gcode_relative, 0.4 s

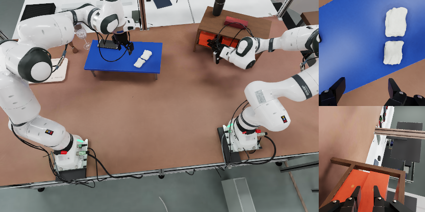R 604 -440 164, 85 46 -27, 16 27 95, 25. L 511 141 254, 0 0 -100, -59 -81 0, 76. Camera -320 -10 1136, 43 -3 -90, -10 -99 -2

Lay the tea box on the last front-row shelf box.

T1 G91 G1 X-46.1 Y-33.3 Z16.9 A-0.2 B-0.4 C-0.1 S67.7
